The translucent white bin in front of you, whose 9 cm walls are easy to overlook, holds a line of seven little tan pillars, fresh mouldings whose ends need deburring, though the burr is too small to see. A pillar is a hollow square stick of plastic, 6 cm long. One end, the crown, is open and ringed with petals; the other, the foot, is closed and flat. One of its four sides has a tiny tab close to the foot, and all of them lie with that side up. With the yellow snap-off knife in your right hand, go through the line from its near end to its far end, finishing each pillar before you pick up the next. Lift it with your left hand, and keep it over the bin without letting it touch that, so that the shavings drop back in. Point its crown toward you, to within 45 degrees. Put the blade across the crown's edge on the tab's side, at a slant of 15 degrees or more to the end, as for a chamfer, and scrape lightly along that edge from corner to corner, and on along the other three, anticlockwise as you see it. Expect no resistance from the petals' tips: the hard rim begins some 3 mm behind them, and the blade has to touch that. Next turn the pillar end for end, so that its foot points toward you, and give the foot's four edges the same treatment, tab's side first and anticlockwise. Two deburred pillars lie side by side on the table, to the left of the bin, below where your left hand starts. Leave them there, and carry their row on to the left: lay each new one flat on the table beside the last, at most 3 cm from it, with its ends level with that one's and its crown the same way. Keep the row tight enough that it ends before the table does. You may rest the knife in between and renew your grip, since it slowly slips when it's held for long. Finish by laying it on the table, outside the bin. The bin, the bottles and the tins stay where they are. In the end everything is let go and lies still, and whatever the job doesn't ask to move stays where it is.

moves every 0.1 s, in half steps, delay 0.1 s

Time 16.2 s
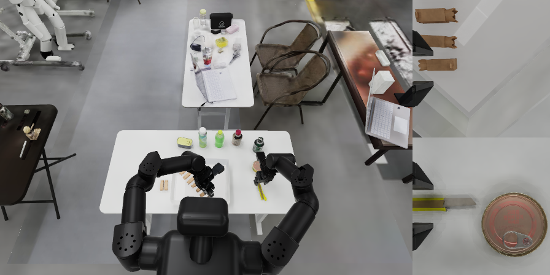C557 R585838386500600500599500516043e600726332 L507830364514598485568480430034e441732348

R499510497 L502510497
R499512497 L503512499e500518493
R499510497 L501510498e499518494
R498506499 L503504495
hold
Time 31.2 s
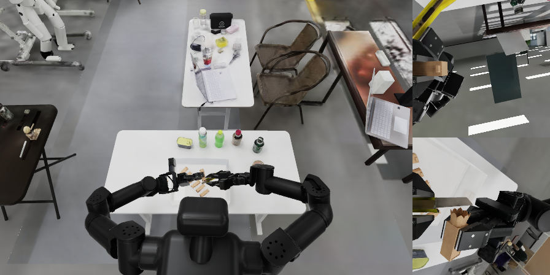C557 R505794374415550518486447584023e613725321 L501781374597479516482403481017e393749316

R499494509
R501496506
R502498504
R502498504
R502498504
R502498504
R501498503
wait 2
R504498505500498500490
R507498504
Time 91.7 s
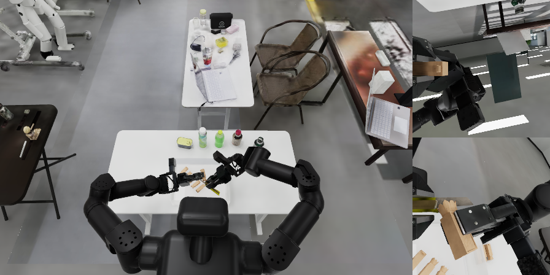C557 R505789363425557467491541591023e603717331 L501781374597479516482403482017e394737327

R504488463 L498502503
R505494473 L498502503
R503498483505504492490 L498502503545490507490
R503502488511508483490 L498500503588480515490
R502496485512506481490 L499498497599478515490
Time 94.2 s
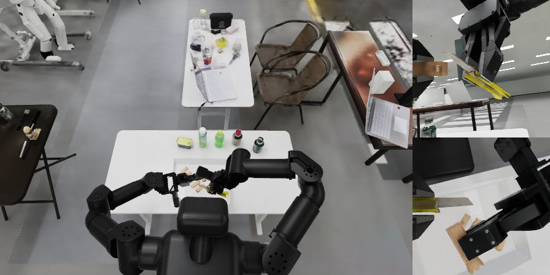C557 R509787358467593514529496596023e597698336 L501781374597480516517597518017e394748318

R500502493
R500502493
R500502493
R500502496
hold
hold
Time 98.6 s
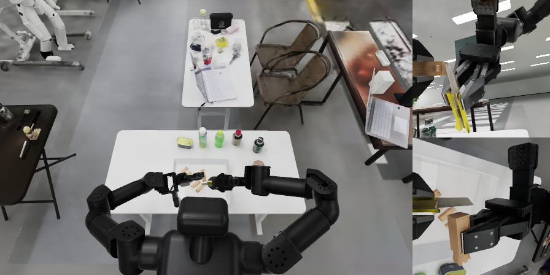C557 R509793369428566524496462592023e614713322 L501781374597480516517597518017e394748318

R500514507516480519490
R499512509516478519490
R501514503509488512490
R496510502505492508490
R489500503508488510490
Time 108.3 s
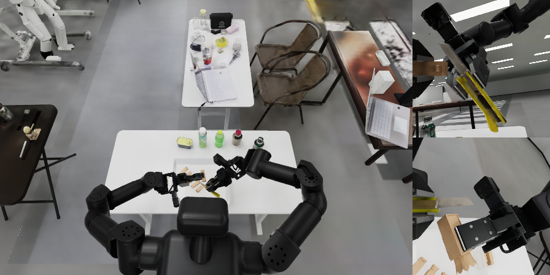C557 R506788358425557467490541591023e606714329 L499781374598486515512598517017e392746317

R542496481496514488490 L449514513495498530490
R561494489495518485490 L439518514496498528490
R570494490496520483490 L438520516496498526490
R561496493497518486490 L449520513496498521490
R562496499497516486490 L447522514497498520490
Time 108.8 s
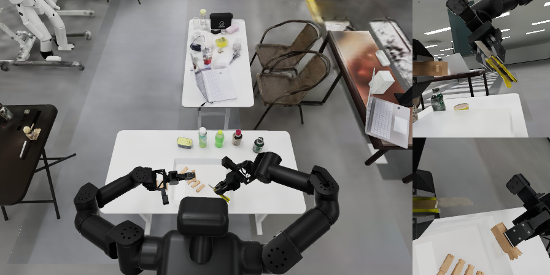C557 R520788356428565476510543590023e615710320 L486786376598510516488599513017e385738315

R569500503497516486490 L439528514497500520490
R571500507497518486490 L436530516498498522490
R569504510495518485490 L437530517498498522490
R569506515495518485490 L436532516498498522490
R567506518497518486490 L436532516498498522490
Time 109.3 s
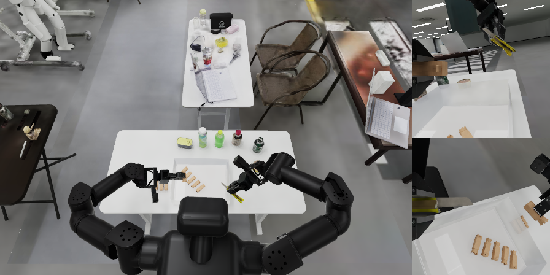C557 R537789359434574485529544585023e621707312 L472794378595528515471595510017e383733314

R567510521497518486490 L437532515496498521490
R567514525498520485490 L436534516496498521490
R564516526495520485490 L438534516498498522490
R560518525495518485490 L438532516498498522490
R562522529495518485490 L437534515498498522490
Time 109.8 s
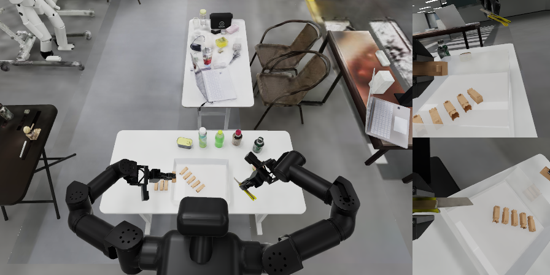C557 R554792366443582493549540577023e623706309 L457803380588545513453588507017e383731315

R559524527497518486490 L438534516498496522490
R555530529497518486490 L442534513496498521490
R550536529495518485490 L442536513496498521490
R550538526493516484490 L444536514496498521490
R546542524493516484490 L446534511496498521490
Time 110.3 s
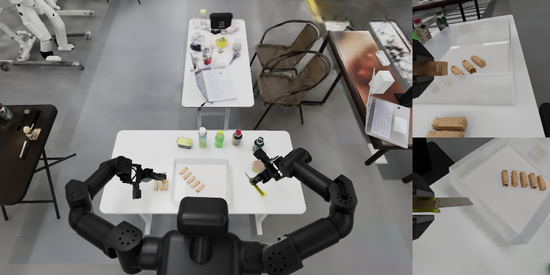C557 R568799374454589500566534567023e621707312 L443812383578562512437578504017e384729317

R544548527495518485490 L450532512498498522490
R540550523494516487490 L455530512498500522490
R537556521493520484490 L456532510497500524490
R534562521494524480490 L455534512495498527490
R518544509494514487490 L469522509497498520490
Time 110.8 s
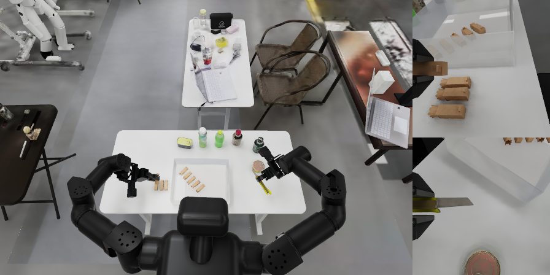C557 R580812382468595505582525552023e616710319 L431821384562578510422563501017e386729320

R512542507494514487490 L473518509497500520490
R516548512493522481490 L465526507496500528490
R513554506492526479490 L467526508495498530490
R507552504492526479490 L472524506495498530490
R504546500492524479490 L477522507495498530490
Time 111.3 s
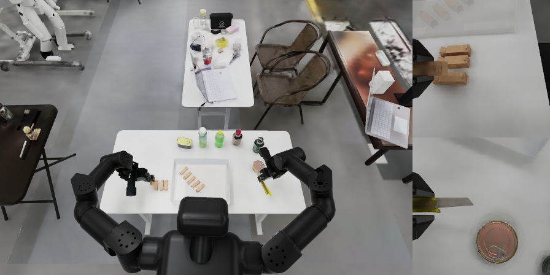C557 R584823386486599505594512532023e610715326 L423828386542591507409542498017e389729324

R501540498494524480490 L481518507495500530490
R499536497494522482490 L484516507495500530490
R499532497494516487490 L488516504495498530490
R497520498497508493490 L493510503498498518490
R495516497 L495508504497500517490
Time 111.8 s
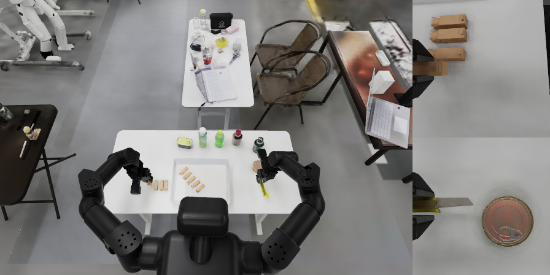C557 R585830386501600503599499516023e604721330 L420832386519598503402519497017e393730328

R496518495 L492508505496500521490
R496516495 L499506506498500518490
R496516495 L495508504499498516490
R498516496 L496510502498498518490
R499514494 L499506502498500511490
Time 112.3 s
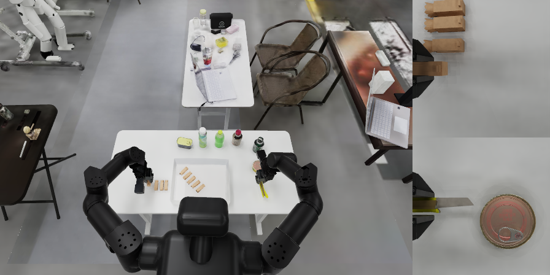C557 R585833387501600503599499515023e603722331 L419834386501600500400501496017e395730330

R499512494
R497514493 L496500502
R497512493
R497506493
R496502495
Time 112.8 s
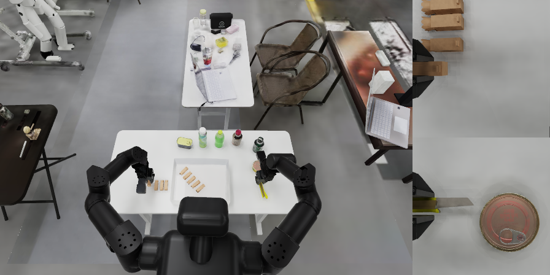C557 R585835387501600503599499515023e602724331 L419835387500600500400500497017e397731331

R496502495
R496502495
R498502496
R498502496
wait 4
R500512500 L501512487
R500524500 L503524473
R501530498 L502532471
R502528497 L500530481
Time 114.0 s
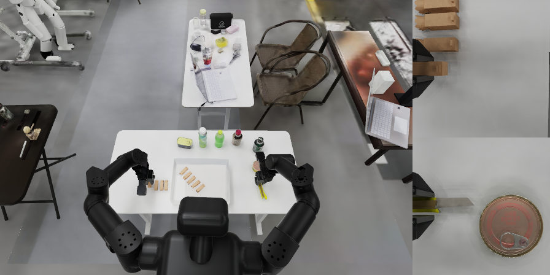C557 R585839386500600502599499516023e601725332 L419838384500600500400500496017e396732330

R501520498 L501522491
R501516498 L500518496
R502510501 L498512499
R503508499 L498508499
R502504501500500500514 L499504497499500502514
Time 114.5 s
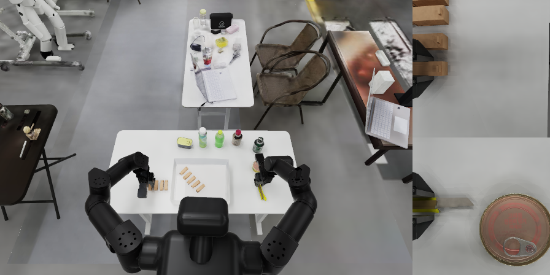C557 R585842386500600502599499516023e599728332 L419842383500600500400500496017e396733330

R500502500500500500514 L499502497499500502508
R502500501501500498512 L501502498500500500506
hold
hold
hold
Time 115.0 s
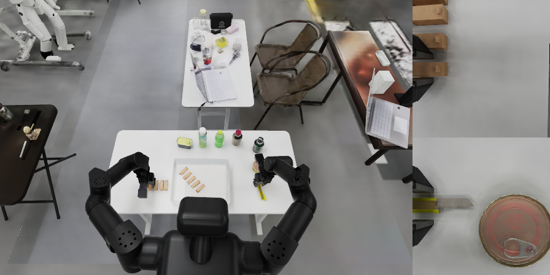C557 R585842386501600503599499516035e599728332 L419842383500600500400500496025e396733330

hold
R502496501497500501507 L501474498
R500492500496500502507 L504448500
R499490502499500502505 L518432504501504498506
R499492502 L530430505501508498506
R502492501497500501500 L536428503501508498500
R501494503 L526448504501506498500
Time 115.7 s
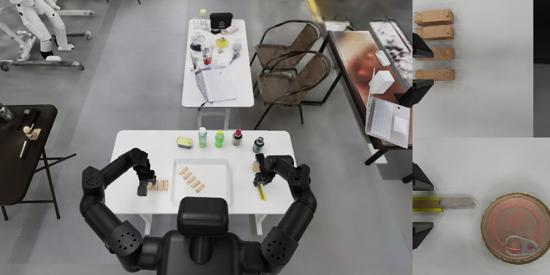C557 R585841385499600500599501516041e599727333 L424828382499600499400499500030e393728329

R500496504 L536458503501508498500
L549458500500512500500
L563452501501514498500
L546466502501510498500
L548474502501510498500
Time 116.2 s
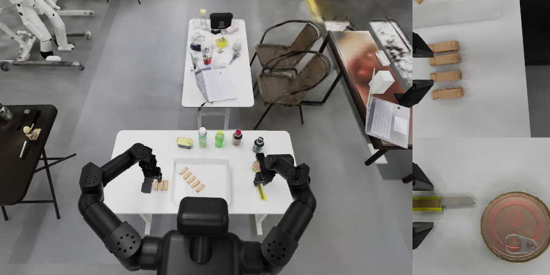C557 R585840386499600500599501516041e598727333 L434818382500600500400500508030e394724331

L562476499500514500500
L575474497500516500500
L575480497500516500500
L575486497501516498500
L568490497501514498500
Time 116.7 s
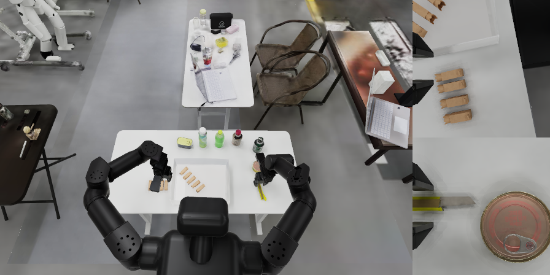C557 R585840386499600500599501516041e598727333 L451813381500600500402500520030e400723336

L568496497500514500500
L572500498500516500500
L562500499500514500500
L559504499502514501500
L567510499502516501500
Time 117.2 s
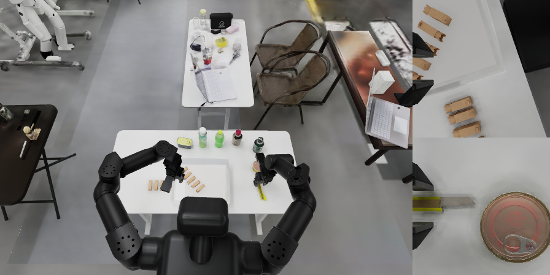C557 R585840386499600500599501516041e598727333 L466813380500600500405500532030e410723342

L555508499500514500500
L552514497500514500500
L559520497500518500500
L549514493498514499500
L540516497499514502500
